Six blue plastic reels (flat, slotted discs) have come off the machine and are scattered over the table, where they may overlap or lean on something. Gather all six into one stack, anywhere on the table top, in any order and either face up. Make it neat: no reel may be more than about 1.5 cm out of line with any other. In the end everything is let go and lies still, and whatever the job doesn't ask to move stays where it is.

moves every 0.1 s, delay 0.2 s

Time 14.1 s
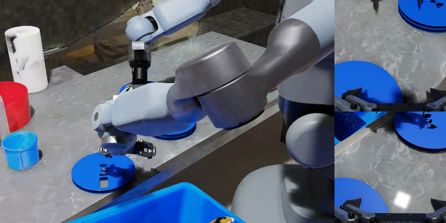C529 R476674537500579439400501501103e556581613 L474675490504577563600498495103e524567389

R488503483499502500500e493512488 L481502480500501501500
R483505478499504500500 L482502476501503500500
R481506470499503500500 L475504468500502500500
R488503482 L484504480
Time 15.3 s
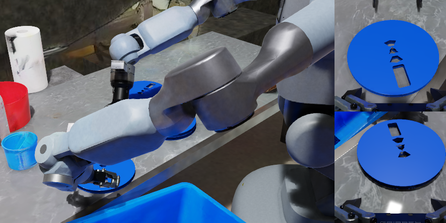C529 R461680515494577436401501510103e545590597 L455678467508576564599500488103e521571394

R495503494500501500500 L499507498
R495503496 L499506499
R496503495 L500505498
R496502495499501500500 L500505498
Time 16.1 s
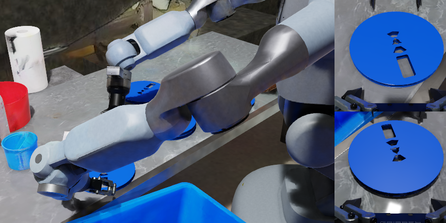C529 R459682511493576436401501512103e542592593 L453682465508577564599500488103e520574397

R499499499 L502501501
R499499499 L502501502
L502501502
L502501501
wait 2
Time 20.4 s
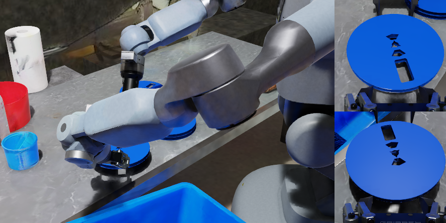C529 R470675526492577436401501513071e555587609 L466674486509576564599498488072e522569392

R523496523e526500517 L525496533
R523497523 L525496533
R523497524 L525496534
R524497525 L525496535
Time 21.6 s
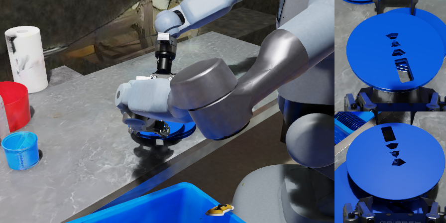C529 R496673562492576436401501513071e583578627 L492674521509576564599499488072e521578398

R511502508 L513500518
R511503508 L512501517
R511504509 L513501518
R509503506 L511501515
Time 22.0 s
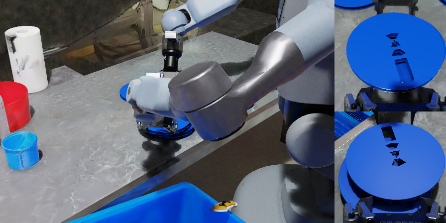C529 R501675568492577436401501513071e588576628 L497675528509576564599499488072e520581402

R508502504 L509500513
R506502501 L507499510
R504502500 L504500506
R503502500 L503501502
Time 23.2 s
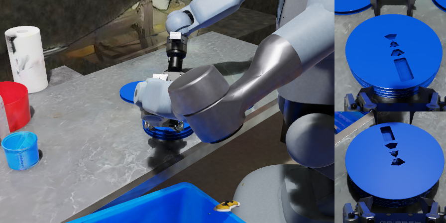C529 R504677572493576435401501512071e590576629 L501677531510575566599499486072e520583404

R502501501 L498503497
L498502497
L498502497
L498501498
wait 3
R506499512502500499532 L501494501500500500532
R511498524503499499532 L502487503500500500532
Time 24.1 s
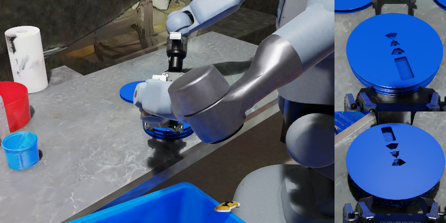C529 R505677572493576435401501512071e590575629 L500677531510575565599499487072e520583404

R514497533504499499523 L504483509502500500523
R514496534504499499507 L505482514502499500507
R513496533504499499500 L507486514502499499500
R513497533504499499500 L510487518
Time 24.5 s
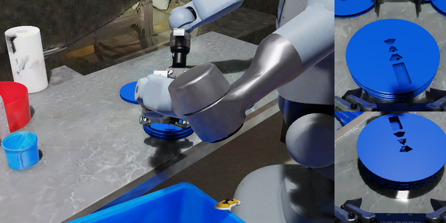C529 R510676583496579438401503510102e593572631 L501673533510575566599498488103e519583404

R514497534504499499500 L512489522503499500500
R515497535505499499500 L515490524503499499500
R508498522503500499500 L512494514
R508498521502500499500 L511495517502499499500
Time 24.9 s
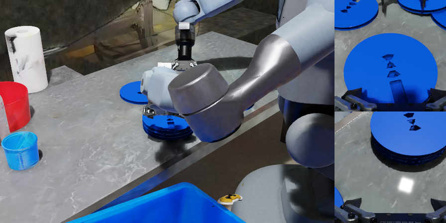C529 R517675597498582443400504509102e596568632 L505669540509573568599498490103e519584406

R511498527503499500500 L513496523503498499500e496504512
R514498536505499499500 L521494529504499498500e495505516
R509499522503499499500e506499500 L513496517
R508499521502499500500e506500500 L512498519502500500500
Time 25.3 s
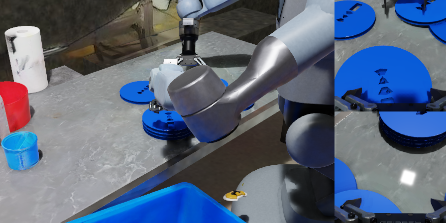C529 R522674607500585447400505508102e599565633 L510668548508570571600497492103e518587410

R512500527503499499500 L516499527503498499500
R515500536505500499500 L523499534504498498500
R508499522 L515499520503499499500
R508500520502500499500 L514501520503499499500e498505514
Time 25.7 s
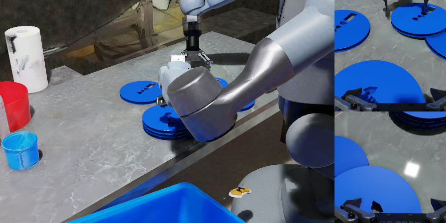C529 R526674617502587450400506506102e601564633 L515668557507568573600496494103e518590415

R510502523503499499500 L514502527503498499500e498508520
R512502531504499499500 L522503533503499498500
R508500519 L514501520503499499500
R507502517502500500500 L513503519503499499500
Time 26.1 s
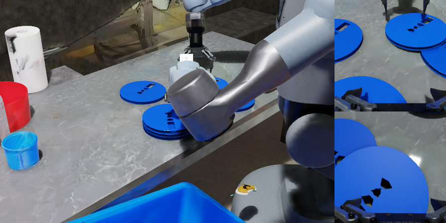C529 R530674626504588453400507505102e602563633 L521668567506565576600495496103e518594422

R508503520503499500500 L514505526503498499500
R511505525503500499500 L522506534504498498500
R506503516 L514503521503499499500
R506504513502500499500 L512506519502498499500
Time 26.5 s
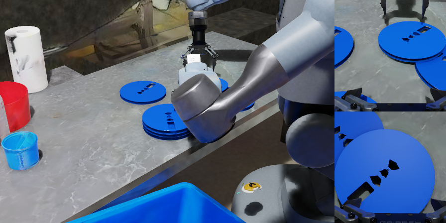C529 R533675634505590456400507504103e602563633 L527670577505561579600494498103e521600429

R506506513 L512508525503497500500
R507507515502499500500 L521509530504499499500
R506505511 L514507519
R502505506 L508508514501499499500
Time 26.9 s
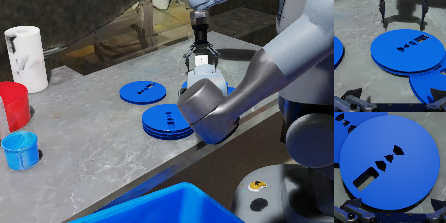C529 R536677639506591458400508504103e602563633 L532673586503557582600493501103e524606436

R501506505 L507506515502498499500
R502507504 L510506515
R501506503 L509506512
R501504503 L506504510501499500500e510510507
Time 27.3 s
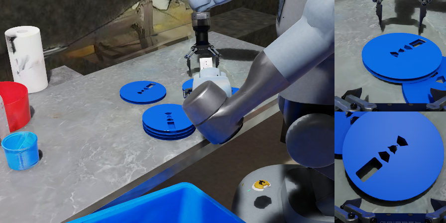C529 R537679641506591459400508504103e601564633 L535676591503556583600492502103e527610441

R500503502501500500500 L505503508e511511504
R501503502 L505502507
R501503501 L504501507
R501503501 L503501507501500500500
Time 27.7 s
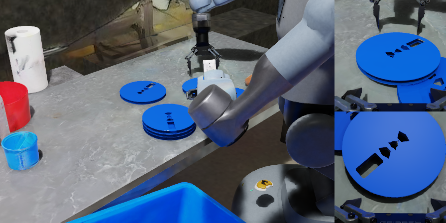C529 R537680642506591459400508504103e601565633 L537678594502555583600492503103e530613444

R500503502 L504501506
R500502502 L504501506501499500500
L504500505e506505502
L503499503
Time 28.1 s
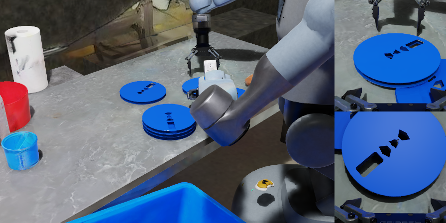C529 R537681642506591459400508504103e600565633 L537678596501555584600492504103e531614446

L501498502
L500498502
L501498501
L501498501
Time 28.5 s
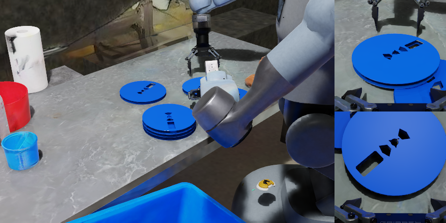C529 R537681642506591460400508504103e600566633 L538679597501554584600492504103e532615446

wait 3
R501503498500500499467 L501501502501501499467
R502505496500500499467 L502502504501500499467
R501503494500500500476 L499503504501499500476
R500500494500500500493 L500502505500500500493
R501499494 L499502505
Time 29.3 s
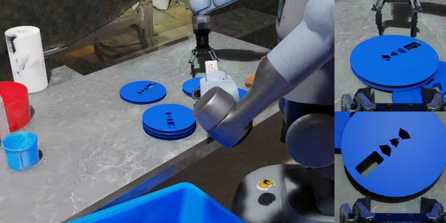C529 R537683641506591459400508504071e600566633 L539679598501553585600491504072e533615447

R501499494 L499500506
R499499494 L498498506e505504503
R498499492 L499495506e505504503
R498498492 L500493505
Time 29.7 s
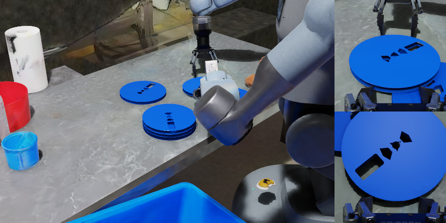C529 R538682640506592461401509505071e601565633 L538680600502554584600492503071e533615449

R498497492 L500492504
R497491493 L499486505
R496485493 L498480505
R494477493 L496472505
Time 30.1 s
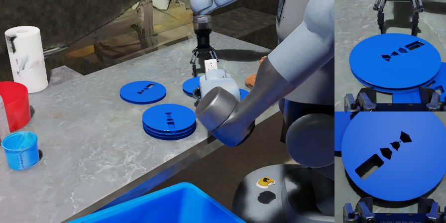C529 R539681641507592461401509505071e602563633 L539679600502555583600491503072e534616449

R493473492 L495467504
R494482492 L496476504
R495493492 L497488504
R496499491 L498495502
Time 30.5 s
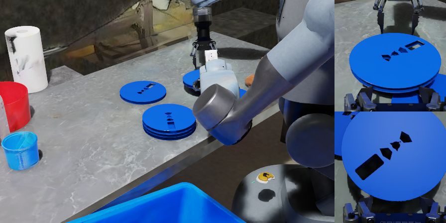C529 R538673641507592461401509505071e604560634 L538670601502555584600491503072e532615448

R496499491 L498496502
R496499491 L498496502
R496499491 L498496502
R496499491 L498496502
R496499491 L498496502
R496499491 L498496502
R496499491 L498496502
R496499491 L498496502
R496499491 L498496502
R496499491 L498496502
R491498481 L493495492
R486496471 L488495482502500501500
R481495462499499502500 L483494474
R480495460499498502500 L482493471502500502500
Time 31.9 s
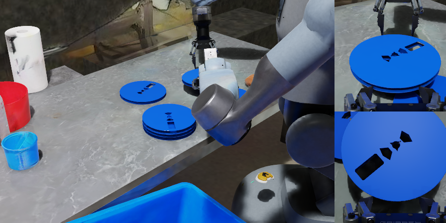C529 R536673637507592461401510505071e604560634 L536670597502554584600491503072e531614444

R483495464499498502500 L485492475
R483495464 L485492475
R482495462499498502500 L484492473503500501500
R480495461499498502500 L483493472503500502500
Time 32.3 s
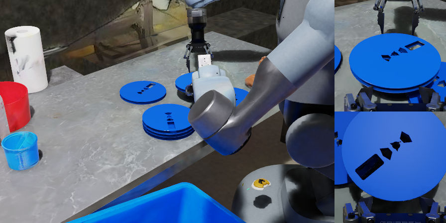C529 R530671626506592462401508506071e604560634 L530669585501554584600492503072e529611432

R481495460 L484494471
R481495459499499502500 L483494471
R481495461499499503500 L483494472502500501500e505494471
R482495461499498502500 L484494472e507494472
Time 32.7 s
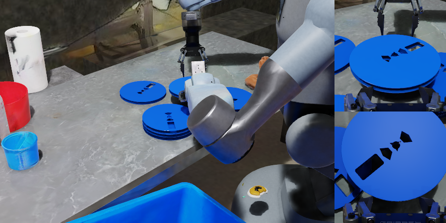C529 R523671613504593463400507506071e602561633 L523669572500552585600494503072e529607420

R482496459 L484495470502499501500
R482496460499498502500 L484496471
R482497461 L485497472502500502500
R482497461 L483496472502501502500
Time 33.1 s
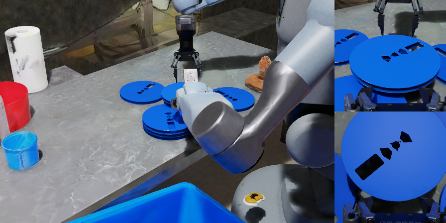C529 R517670600503593464400505505071e598565633 L517669559499552586600495504072e531604409

R482497460499499502500 L484498471
R482498461 L484499472502500501500e510493478
R483500461499498502500e485519493 L484501472e512495479
R484500463e486519493 L486502474502500501500
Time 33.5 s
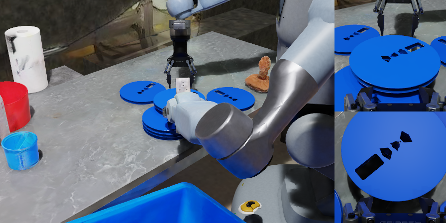C529 R510671587501594465400503506071e594569631 L510669546499550587600497503072e533599400

R491498474 L492500484
R493500478 L495501489
R493501479499499501500 L494501490
R493501478 L494503488
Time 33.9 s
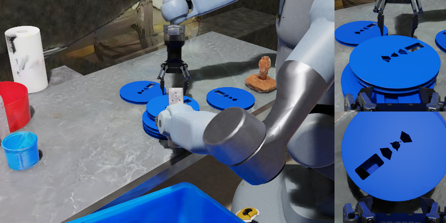C529 R506672579500594466400502505071e589574629 L506670538498549587600498503072e536597394

R494501481 L496501491
R495500483 L496501493
R497499487 L498499497
R499500492 L500500499
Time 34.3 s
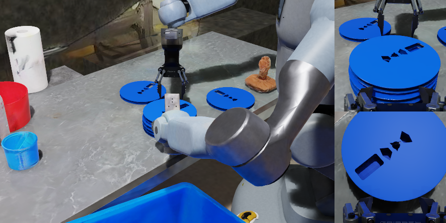C529 R503673574500594466400501505071e587577628 L504672533498549587600498503072e537596392

R500501495 L501500499
R500501497 L502502498
R501501499 L502503497
R501502500 L501505495
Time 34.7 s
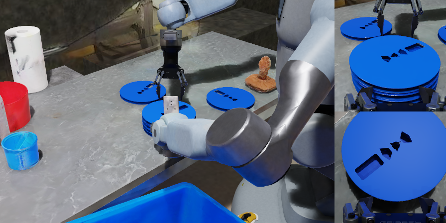C529 R503674573500594465400501504071e586577628 L503673532498549587600498503072e537596392

L501504496
L500503497
L499502497
L499502497
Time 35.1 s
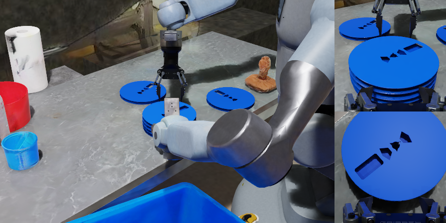C529 R503674573500594465400501504071e586577628 L504673532499548588600498503072e538596392

L499502497
L499502498
hold
hold
hold
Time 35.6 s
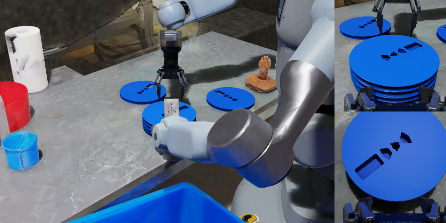C529 R503674573500593465400501504071e586577628 L504674531498548588600498503072e538596391

hold
R497501513500503500533 L497490501500500501532
R493501526499507500533 L495481501499500501532
R491500537499509500524 L487477505499500500523
R490500539498509501507 L480479509499500500507
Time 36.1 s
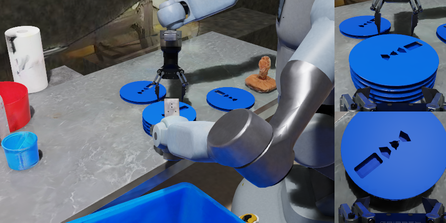C529 R502675577499593463400502508096e587577628 L504672531498550587600498503097e537595391

R491500536498508501500 L478483509498500501500
R491500537499509500500 L475487510497500501500
R490499537498509500500 L471490511496501501500
R491500539498509501500 L468491512496501501500
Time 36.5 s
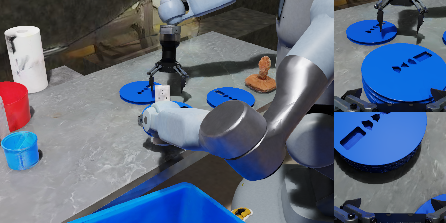C529 R498675591493592461402501519103e589575629 L496666533499553585600498503103e533593394

R491500540499509501500 L465495513496500501500e485502522
R491501539499509500500 L463499513496500500500e485503526
R491500537498509500500e499507498 L463500513496500500500
R490500535498509501500e498508497 L461504511495500501500
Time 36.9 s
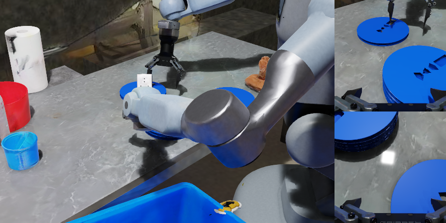C529 R495675606488591459405501531103e589576629 L484665538501558581600498501103e526592402

R492503534499508501500 L462507512495500501500
R493504532498508501500 L464509511495500500500
R493504529498507501500 L465513510495500500500
R493505527499506501500 L466516509495499501500
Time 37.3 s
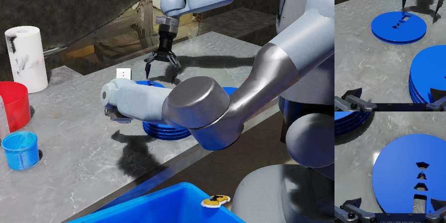C529 R491676619482589458409501541103e588578628 L470668542501563577600498500103e520592414

R494505522499506500500 L471516508496499501500e493503532
R496503516499504500500 L480511506497500501500
R496503510 L485510505
R497504506500502501500 L490512504499500500500
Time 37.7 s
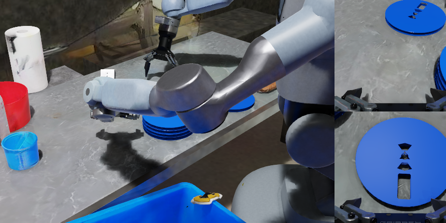C529 R490679627479588458412501548103e585580626 L459674545501568573600499500103e516592426

R498504504 L492512503
R499504504 L494509503499500500500
R499503504 L495507502
R499502503 L496505503
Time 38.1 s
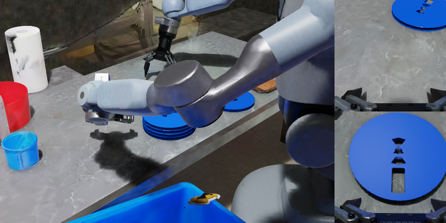C529 R489681629477588459413501549103e584581626 L456679546501569573600499500103e515592432

R499502504500501500500 L497505503499500500500
R499502503 L497505503
R499502503 L498504503
R499501502 L497504502
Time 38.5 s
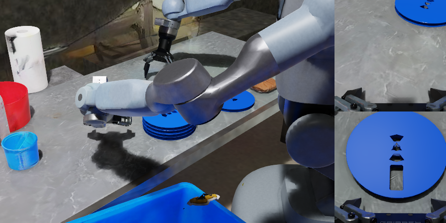C529 R488682630477588458413501550103e583582625 L455681546501569572600498500103e515593435

L498502502
L500501503
L501500503
L502499503
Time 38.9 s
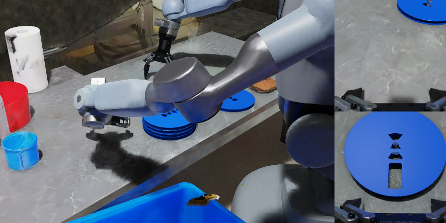C529 R488682630477588458413501550103e582582625 L453682546500570572600499501103e515593436

L502499502
L502499502
hold
hold
hold
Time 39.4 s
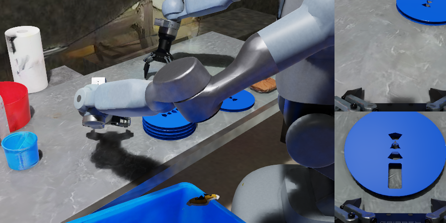C529 R488682631477588459413501550103e582582625 L454682547501569572600499500103e515593437

hold
R500501499500501500467
R500502499500501500467
R499501497500500500475
R497500496500500500492
R496500495
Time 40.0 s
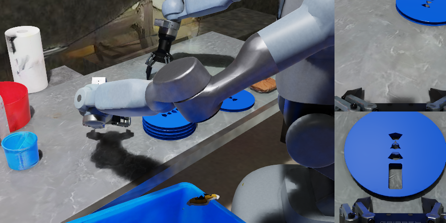C529 R488683630477588459414501550071e582582625 L454682547501569572600499500103e515593437

R496500494
R495500493
R494500491500499500500
R489501485500497500500
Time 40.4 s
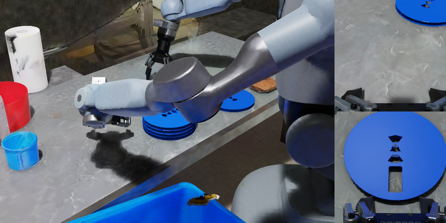C529 R487683628477588459414501550071e581583624 L454682547501569572600499500103e515593437

R485500481500496500500
R481500475500495500500
R480500473500495500500
R485500480500497500500
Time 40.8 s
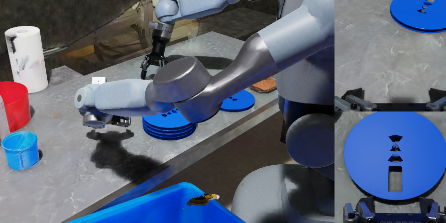C529 R481683621479588458411501545071e577584622 L454682547501569572600499500103e515593437

R486500482500497499500
R483500478501496499500
R482499477500496500500
R483499477500496500500
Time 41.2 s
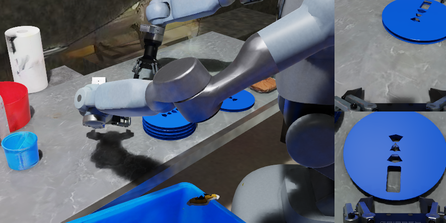C529 R474683611482588457408501540071e570586619 L454682547501569572600499500103e515593437

R481500477501495500500
R483500478500496500500
R485500480500497500500
R488501486501497500500
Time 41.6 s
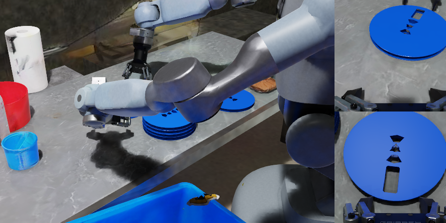C529 R467682600485588455406501533071e563587614 L454682547501569572600499500103e515593437

R488500484500497500500
R490500486500498500500
R495500495
R496500496500499500500e492495498
